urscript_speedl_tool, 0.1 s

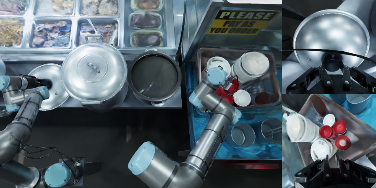R 412 1055 429, 28 90 34, -57 44 -70, 30. L -624 1259 466, 27 90 33, -78 0 63, 58. Camera 1308, 1 95 30, 100 -1 0

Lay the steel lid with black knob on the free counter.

speedl(in_tool([0.000, 0.000, 0.000, 0.00, 0.00, 0.00]), a=5) # right
rq_move(169) # right
speedl(in_tool([0.004, -0.001, 0.008, 0.00, 0.00, 0.00]), a=5) # left
rq_move(203) # left
